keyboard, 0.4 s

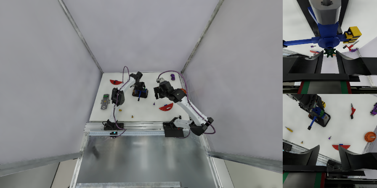R 146 693 383, -26 73 63, 93 3 36, 69. L 10 854 546, 27 96 8, 18 -13 97, 44. Camera 970, -2 87 49, 100 2 0

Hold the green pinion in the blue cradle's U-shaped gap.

R> x1 L> f10 x44
